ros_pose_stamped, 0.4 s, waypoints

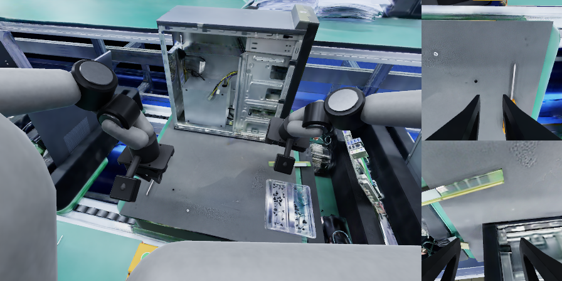R 501 -144 67, 44 -4 -90, 25 96 8, 59. L 351 196 93, 1 0 -100, 19 98 1, 22. Base. Camera 61 55 507, 71 1 -70, 2 -100 0
right_pose: {position: {x: 0.5008, y: -0.1436, z: 0.0669}, orientation: {x: 0.133, y: 0.965, z: 0.013, w: 0.226}}
right_gripper: {position: 0.0588}
left_pose: {position: {x: 0.3507, y: 0.1960, z: 0.0926}, orientation: {x: 0.096, y: 0.995, z: 0.003, w: 0.005}}
left_gripper: {position: 0.0224}
base: {forward: 0.0000, left: 0.0000, turn_left: 0.000}

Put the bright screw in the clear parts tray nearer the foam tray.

right_pose: {position: {x: 0.4826, y: -0.2007, z: 0.0670}, orientation: {x: 0.138, y: 0.972, z: 0.028, w: 0.187}}
right_gripper: {position: 0.0591}
left_pose: {position: {x: 0.3427, y: 0.1713, z: 0.0858}, orientation: {x: 0.096, y: 0.995, z: 0.004, w: 0.008}}
left_gripper: {position: 0.0223}
base: {forward: -0.0001, left: 0.0000, turn_left: 0.000}
